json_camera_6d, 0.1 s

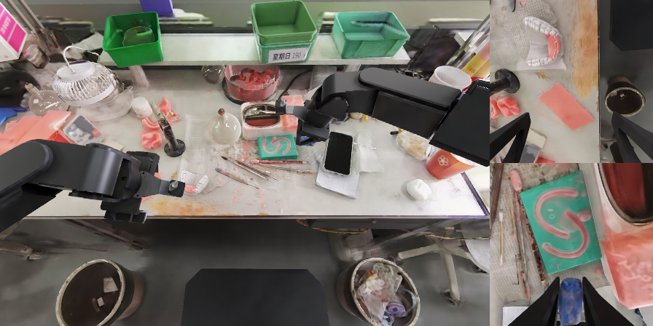R 152 -67 595, -22 44 87, 21 -85 48, 24. L -207 59 469, 2 27 96, -12 96 -27, 85. Base. Camera 538, -2 -51 -86
{"right": {"position": [0.152, -0.067, 0.595], "rotation": [-0.954, -0.283, -0.093, 0.205, -0.851, 0.484], "gripper": 0.024}, "left": {"position": [-0.207, 0.059, 0.469], "rotation": [0.992, 0.114, -0.053, -0.124, 0.955, -0.269], "gripper": 0.085}, "base": [0.000, 0.000, 0.000]}

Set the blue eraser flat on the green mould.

{"right": {"position": [0.149, -0.070, 0.598], "rotation": [-0.916, -0.401, -0.026, 0.347, -0.821, 0.454], "gripper": 0.019}, "left": {"position": [-0.207, 0.059, 0.469], "rotation": [0.992, 0.114, -0.054, -0.124, 0.955, -0.269], "gripper": 0.086}, "base": [0.000, 0.000, -0.001]}
